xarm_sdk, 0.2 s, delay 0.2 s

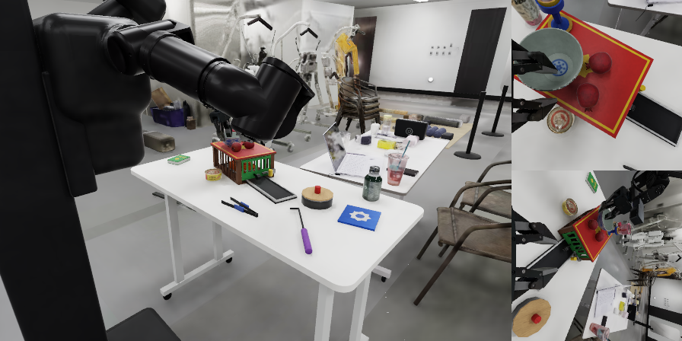R 411 -146 260, 71 49 -51, 57 -82 1, 38. L 545 187 181, 20 -9 -97, -95 -25 -17, 40. Camera -326 -869 542, 66 66 -36, 70 -71 0
right.set_servo_cartesian([410.5, -146.2, 260.4, 179.2, -59.5, 35.2])
right.set_gripper_position(306)
left.set_servo_cartesian([545.2, 187.2, 181.2, -169.9, -8.0, -76.9])
left.set_gripper_position(317)

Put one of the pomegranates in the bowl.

right.set_servo_cartesian([410.7, -146.3, 260.5, 179.2, -59.5, 35.2])
right.set_gripper_position(308)
left.set_servo_cartesian([540.2, 187.3, 198.0, -170.1, -8.1, -76.9])
left.set_gripper_position(320)
